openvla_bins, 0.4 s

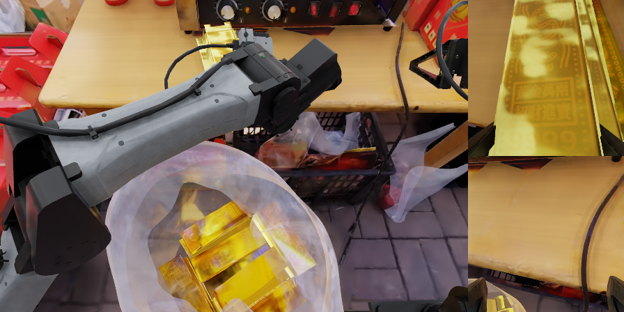R 344 -154 456, -31 -30 90, 95 -10 30, 86. L 3 -132 525, -30 -40 87, 95 -9 29, 59. Camera 450, 1 -49 -87

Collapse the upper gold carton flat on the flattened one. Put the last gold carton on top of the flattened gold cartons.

128 128 128 128 128 128 226 128 128 128 128 127 129 208
